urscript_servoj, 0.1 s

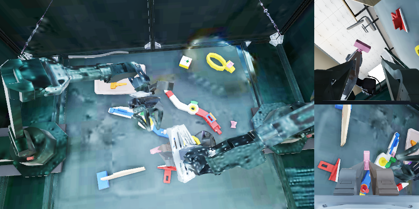R joints 19 9 9 -34 51 -159, -72 9 168, 28 51 -81, 89 16 41, 9. L joints 29 31 7 -75 93 74, 9 29 156, -95 -26 -17, 29 -53 -80, 54. Camera -168 27 795, 37 -3 -93, -9 -100 -1
servoj([0.3341, 0.1489, 0.1648, -0.5996, 0.8937, -2.7829]) # right
rq_move(214) # right
servoj([0.5075, 0.5343, 0.1236, -1.3095, 1.6249, 1.2951]) # left
rq_move(5) # left

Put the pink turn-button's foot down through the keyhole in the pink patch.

servoj([0.4346, 0.2387, 0.0455, -0.7564, 1.1737, -2.6966]) # right
rq_move(255) # right
servoj([0.5052, 0.6521, -0.0238, -1.3817, 1.7171, 0.7770]) # left
rq_move(3) # left
